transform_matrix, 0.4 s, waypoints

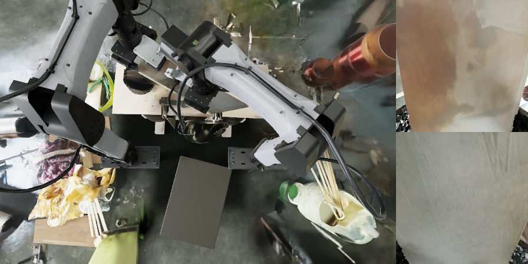R 178 -39 614, -3 -11 -99, 87 -50 3, 75. L 288 156 620, -6 -2 -100, -87 49 5, 74. Camera -2 -11 1192, 13 0 -99, 1 -100 0
right matrix: 0.498 0.867 -0.029 0.178 0.861 -0.498 -0.106 -0.039 -0.106 0.028 -0.994 0.614; gripper: 0.075
left matrix: -0.484 -0.873 -0.063 0.288 -0.874 0.486 -0.021 0.156 0.049 0.045 -0.998 0.620; gripper: 0.074

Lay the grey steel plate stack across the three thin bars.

right matrix: 0.315 0.949 0.005 0.253 0.947 -0.313 -0.074 -0.058 -0.069 0.028 -0.997 0.617; gripper: 0.055
left matrix: -0.311 -0.947 -0.075 0.325 -0.949 0.314 -0.024 0.153 0.046 0.064 -0.997 0.616; gripper: 0.055
